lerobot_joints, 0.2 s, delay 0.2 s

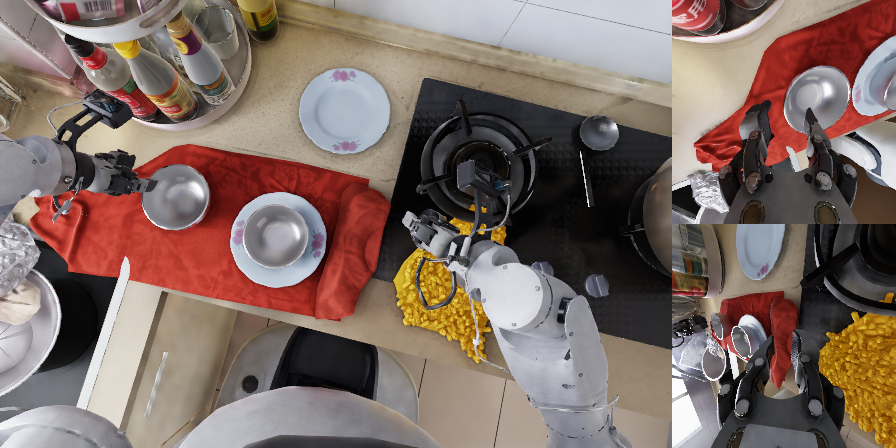R joints -66 -58 62 -128 -29 53 69, 377 -54 111, 42 54 -73, 2 -81 -59, 24. L joints 131 -11 -128 -108 -2 -7 -62, 340 415 85, 25 -27 -93, -25 -94 21, 43. Camera 230 40 807, 16 4 -99, 24 -97 0
{"right_j1.pos": -66.3, "right_j2.pos": -58.2, "right_j3.pos": 62.2, "right_j4.pos": -127.8, "right_j5.pos": -29.4, "right_j6.pos": 52.7, "right_j7.pos": 69.1, "right_grip.pos": 19, "left_j1.pos": 131.0, "left_j2.pos": -10.6, "left_j3.pos": -127.8, "left_j4.pos": -108.3, "left_j5.pos": -2.3, "left_j6.pos": -6.6, "left_j7.pos": -62.5, "left_grip.pos": 36}

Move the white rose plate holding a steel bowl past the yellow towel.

{"right_j1.pos": -69.5, "right_j2.pos": -60.4, "right_j3.pos": 61.8, "right_j4.pos": -128.2, "right_j5.pos": -28.5, "right_j6.pos": 53.2, "right_j7.pos": 67.8, "right_grip.pos": 19, "left_j1.pos": 131.0, "left_j2.pos": -10.6, "left_j3.pos": -127.8, "left_j4.pos": -108.3, "left_j5.pos": -2.4, "left_j6.pos": -6.6, "left_j7.pos": -62.5, "left_grip.pos": 35}
